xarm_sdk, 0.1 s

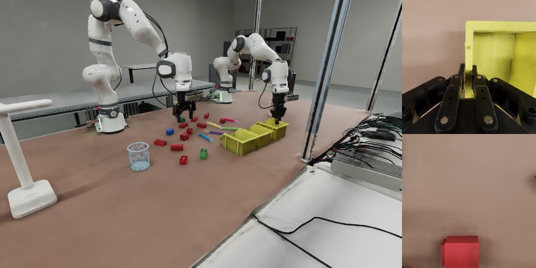R 421 -272 115, 2 -1 -100, 11 -99 1, 85. L 713 208 72, 14 -8 -99, -6 -100 7, 10. Camera 1295 -925 505, -69 61 -40, 66 75 0
right.set_servo_cartesian([420.6, -272.1, 114.9, 179.2, -1.2, 6.5])
right.set_gripper_position(848)
left.set_servo_cartesian([713.3, 208.2, 72.2, 176.1, -8.6, -3.0])
left.set_gripper_position(102)

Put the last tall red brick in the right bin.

right.set_servo_cartesian([409.3, -271.4, 118.2, 180.3, -0.1, 5.8])
right.set_gripper_position(846)
left.set_servo_cartesian([713.5, 208.2, 72.2, 176.1, -8.5, -3.0])
left.set_gripper_position(4)
